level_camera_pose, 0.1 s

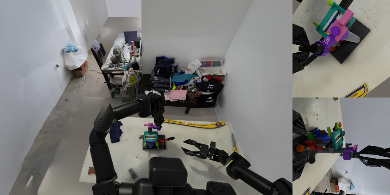R 275 1014 392, -87 28 42, 44 1 90, 44. L 109 931 507, 19 96 -21, 74 0 67, 10. Camera 1182, 1 77 63, 100 -1 0
R569753348413528542544501590044 L527733377519596479574500567010

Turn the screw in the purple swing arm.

L527734378513596475589500546000
